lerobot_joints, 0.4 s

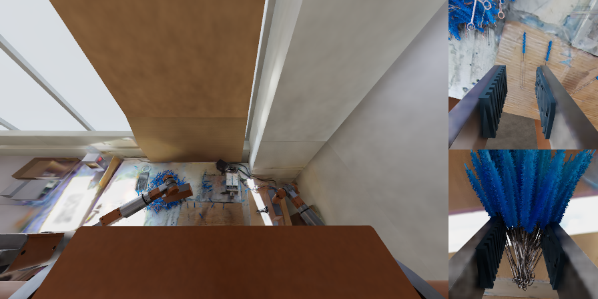R joints 109 -72 -119 -75 24 85 106, 322 -297 58, 0 -1 -100, -100 -9 0, 28. L joints -99 -72 144 -101 -18 92 -72, 360 278 144, 0 0 -100, 30 -95 0, 23. Torso joints 425. Base. Camera 60 0 985, 66 0 -75, 0 -100 -1
{"right_j1.pos": 109.2, "right_j2.pos": -72.2, "right_j3.pos": -118.7, "right_j4.pos": -74.5, "right_j5.pos": 24.2, "right_j6.pos": 84.8, "right_j7.pos": 106.1, "right_grip.pos": 32, "left_j1.pos": -99.3, "left_j2.pos": -71.7, "left_j3.pos": 144.0, "left_j4.pos": -101.4, "left_j5.pos": -18.1, "left_j6.pos": 92.0, "left_j7.pos": -72.3, "left_grip.pos": 26, "t1.pos": 425.0, "forward.pos": 0.0, "left.pos": 0.0, "turn_left.pos": 0.0}

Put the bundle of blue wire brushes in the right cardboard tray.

{"right_j1.pos": 109.2, "right_j2.pos": -72.8, "right_j3.pos": -119.1, "right_j4.pos": -71.0, "right_j5.pos": 24.2, "right_j6.pos": 81.7, "right_j7.pos": 105.4, "right_grip.pos": 0, "left_j1.pos": -99.3, "left_j2.pos": -71.7, "left_j3.pos": 144.0, "left_j4.pos": -101.4, "left_j5.pos": -18.1, "left_j6.pos": 92.0, "left_j7.pos": -72.3, "left_grip.pos": 25, "t1.pos": 425.0, "forward.pos": 0.0, "left.pos": 0.0, "turn_left.pos": 0.0}
